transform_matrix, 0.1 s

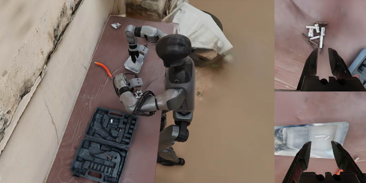R 258 -277 66, -16 6 -98, 20 98 3, 45. L 224 -14 56, -33 -14 -93, -39 92 0, 23. Camera 73 674 1119, 10 -55 -83, -98 -19 1
right matrix: -0.965 0.205 -0.164 0.258 0.197 0.978 0.064 -0.277 0.173 0.029 -0.984 0.066; gripper: 0.045
left matrix: -0.859 -0.393 -0.327 0.224 -0.368 0.920 -0.138 -0.014 0.355 0.002 -0.935 0.056; gripper: 0.023

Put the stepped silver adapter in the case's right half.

right matrix: -0.959 0.216 -0.183 0.251 0.214 0.976 0.031 -0.287 0.185 -0.010 -0.983 0.071
left matrix: -0.870 -0.371 -0.324 0.223 -0.347 0.929 -0.130 -0.018 0.349 -0.001 -0.937 0.056; gripper: 0.022
